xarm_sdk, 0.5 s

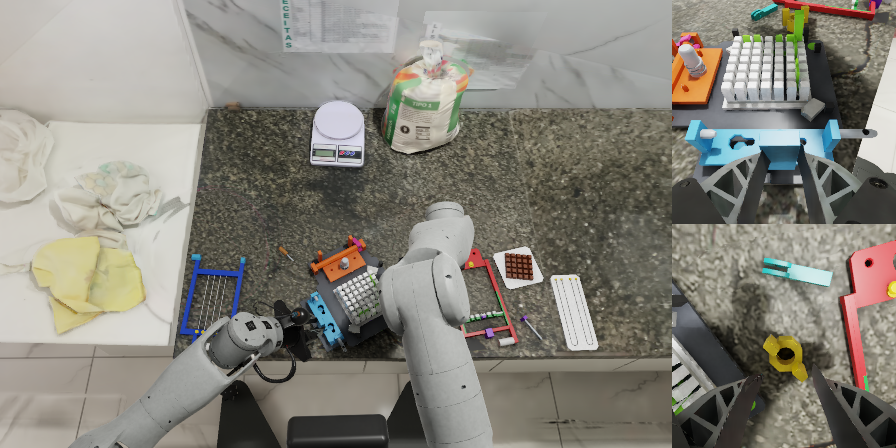R 475 -233 69, 0 0 -100, -7 -100 0, 44. L 366 23 65, 34 -62 -70, -88 -47 -1, 24. Camera 8 12 1236, 47 -2 -88, -2 -100 2
right.set_servo_cartesian([475.2, -233.3, 68.5, -179.9, 0.3, -4.0])
right.set_gripper_position(454)
left.set_servo_cartesian([366.0, 23.4, 65.4, -179.5, -45.4, -62.0])
left.set_gripper_position(247)

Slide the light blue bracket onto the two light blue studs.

right.set_servo_cartesian([475.3, -233.3, 68.4, -179.9, 0.3, -3.9])
right.set_gripper_position(462)
left.set_servo_cartesian([365.0, 24.2, 52.9, -179.7, -45.1, -61.8])
left.set_gripper_position(120)
